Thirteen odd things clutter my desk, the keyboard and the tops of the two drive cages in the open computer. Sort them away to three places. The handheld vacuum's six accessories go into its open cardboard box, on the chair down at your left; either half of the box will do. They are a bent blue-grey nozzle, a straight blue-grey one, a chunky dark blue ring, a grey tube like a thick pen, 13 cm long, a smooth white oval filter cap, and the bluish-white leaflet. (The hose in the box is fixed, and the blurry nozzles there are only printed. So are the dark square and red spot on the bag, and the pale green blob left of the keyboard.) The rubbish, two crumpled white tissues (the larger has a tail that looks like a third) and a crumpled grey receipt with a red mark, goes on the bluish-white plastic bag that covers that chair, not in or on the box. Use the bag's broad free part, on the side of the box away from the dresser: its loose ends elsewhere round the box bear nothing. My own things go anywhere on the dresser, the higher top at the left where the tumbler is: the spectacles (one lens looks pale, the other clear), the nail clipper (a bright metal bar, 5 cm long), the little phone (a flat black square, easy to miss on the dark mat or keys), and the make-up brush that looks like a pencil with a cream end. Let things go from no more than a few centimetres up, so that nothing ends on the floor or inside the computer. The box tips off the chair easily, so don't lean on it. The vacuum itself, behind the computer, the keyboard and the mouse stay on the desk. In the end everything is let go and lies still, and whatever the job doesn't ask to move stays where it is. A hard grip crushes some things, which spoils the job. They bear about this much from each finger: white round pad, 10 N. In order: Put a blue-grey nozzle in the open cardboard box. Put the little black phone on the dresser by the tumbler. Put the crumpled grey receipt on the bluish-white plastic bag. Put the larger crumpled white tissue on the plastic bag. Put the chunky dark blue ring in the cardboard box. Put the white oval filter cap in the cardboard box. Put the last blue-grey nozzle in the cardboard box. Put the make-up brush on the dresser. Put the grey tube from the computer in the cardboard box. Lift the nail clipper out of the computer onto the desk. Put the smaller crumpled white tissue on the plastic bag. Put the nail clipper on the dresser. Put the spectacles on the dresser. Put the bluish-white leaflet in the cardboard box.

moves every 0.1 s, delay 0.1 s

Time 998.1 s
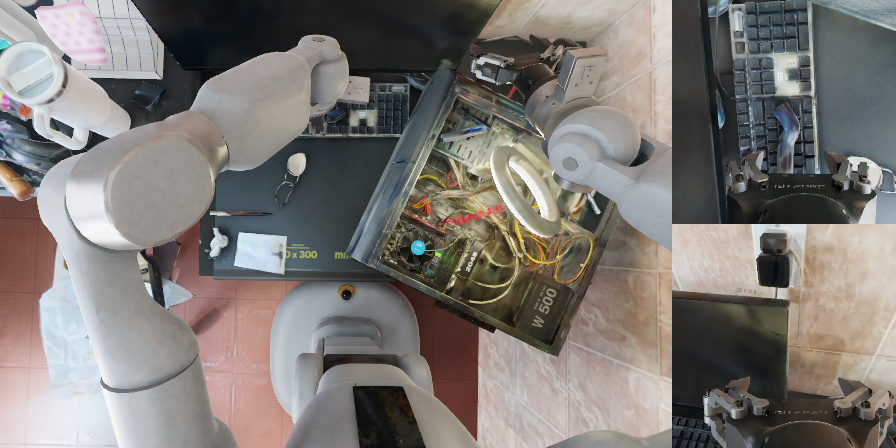C587 R573668341488559580599499516102e635579223 L495721324503599515493515401074e452587259

L503502501e496506502
hold
hold
hold
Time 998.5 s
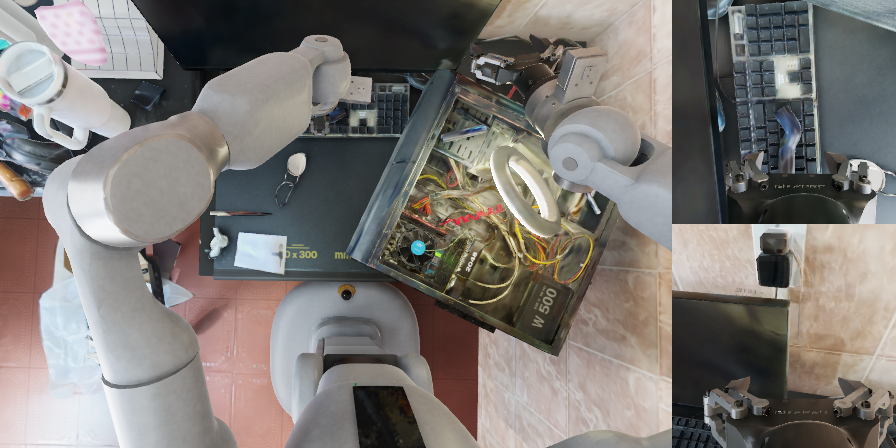C587 R573668341488559580599499516102e635579223 L496721324504599515493515401074e451589259

hold
L501510503500502500483
L502518506500502500483
L502519506500502500488
L502510504
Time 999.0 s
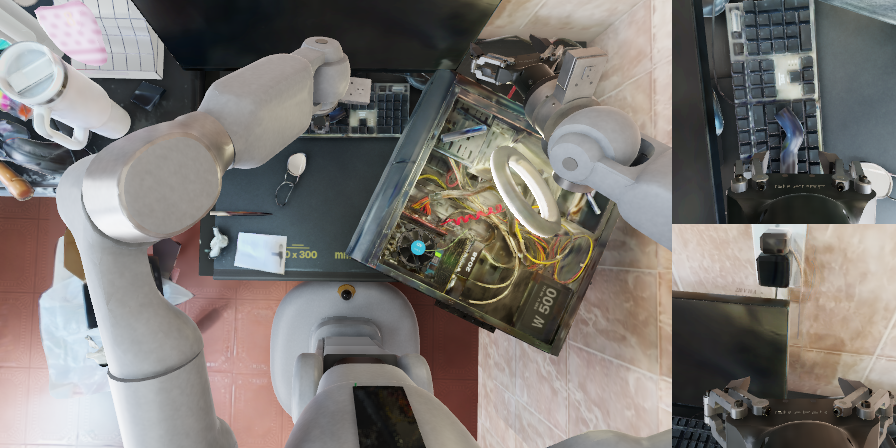C587 R573668341488559580599499516102e635579223 L497725325504599515492515401061e452592260

L500508503
L501509502e498513502
L501511501e497514503
L502508501
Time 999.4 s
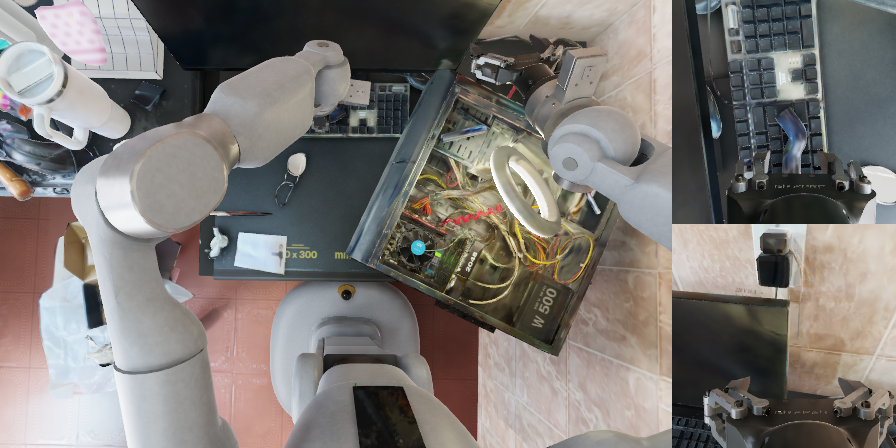C587 R573668341488559580599499516102e635579223 L497730327504599515490515402059e453596261

L500506502
L500505502
L501506501
L502506501
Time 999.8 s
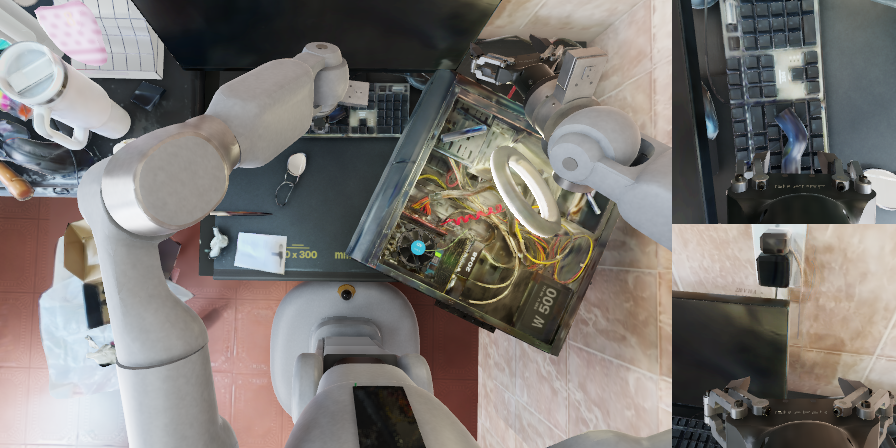C587 R573668341488559580599499516102e635579223 L496732327504599515491515402059e452599262

L502505501
L502502501e497507501
Le497505500
hold
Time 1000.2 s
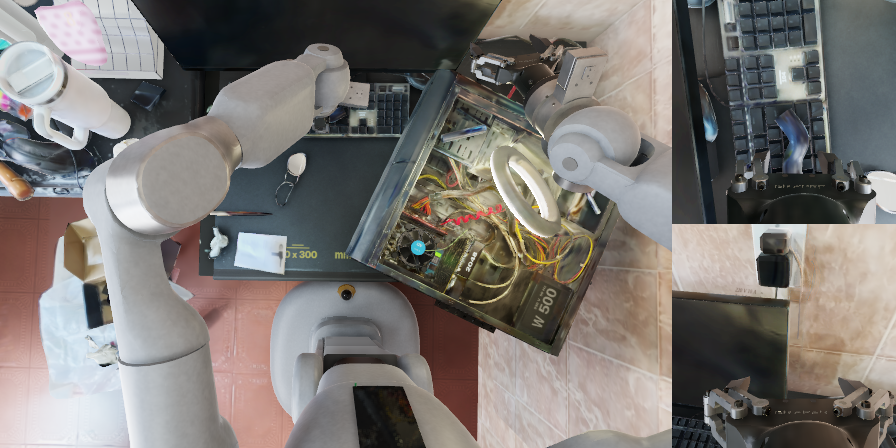C587 R573668341488559580599499516102e635579223 L497734327504599515490515402059e452601262

hold
hold
hold
L500500500500500500460
